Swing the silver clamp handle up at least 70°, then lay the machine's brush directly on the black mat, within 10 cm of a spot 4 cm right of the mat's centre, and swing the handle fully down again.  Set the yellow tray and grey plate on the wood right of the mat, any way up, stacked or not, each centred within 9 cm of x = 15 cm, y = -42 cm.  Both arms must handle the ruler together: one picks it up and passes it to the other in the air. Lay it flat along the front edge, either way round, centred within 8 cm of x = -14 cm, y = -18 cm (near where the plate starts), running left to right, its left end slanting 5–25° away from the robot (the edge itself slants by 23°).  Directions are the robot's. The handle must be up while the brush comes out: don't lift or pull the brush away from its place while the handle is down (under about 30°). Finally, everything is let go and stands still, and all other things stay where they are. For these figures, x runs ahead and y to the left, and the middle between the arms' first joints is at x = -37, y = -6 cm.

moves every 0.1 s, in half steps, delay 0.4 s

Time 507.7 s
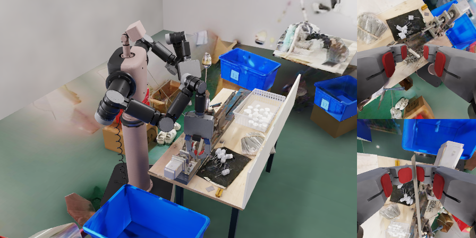C535 R524778567499600495405500532000e485716557 L524760674515589457410495457048e504720748

R496500520497500501500 L501502489498508499500
R497502523496500503500 L500500491498506499500
R497502528 L501500489499508497505
R497502528497498501500 L502500488499510497500
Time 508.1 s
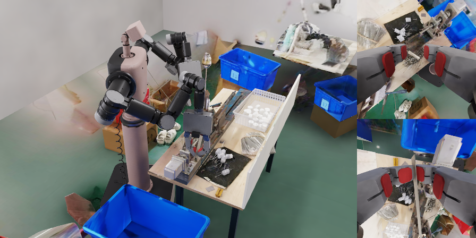C535 R523778573499600493405501532000e486716561 L524760671514588455407496464051e504720748

R497502528 L502502488499510497506
R494502528497498501500 L502502488497508496500
R494502528 L501500489497508496500
R496502529497498501500 L501500489499510497500
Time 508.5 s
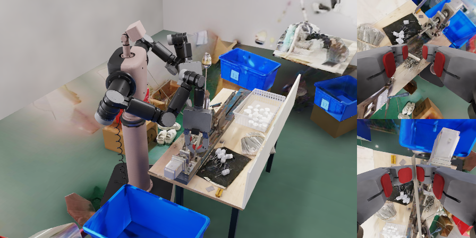C535 R523778578497600491405500531000e486715565 L525761669513588454405498469053e504720748

R497502523 L501500489499508497500
R497502523497500501500 L501500489499508497506e497506494
R497502528496500500500 L501502489499508497500
R496502529497498501500e502484513 L502502488499508497500
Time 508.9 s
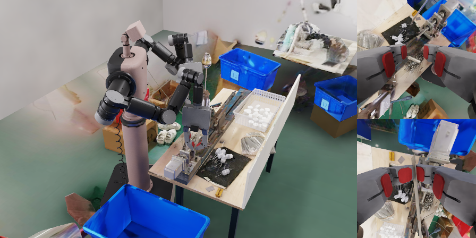C535 R522779584497599489405500530000e486715570 L525761666512587452403500476048e504720748

R494502528497498501500e503482511 L502500488497510496500
R496500525495498502500 L502500488497510496500
R497500528 L501502489499508497506
R497502528 L501500489499508497500
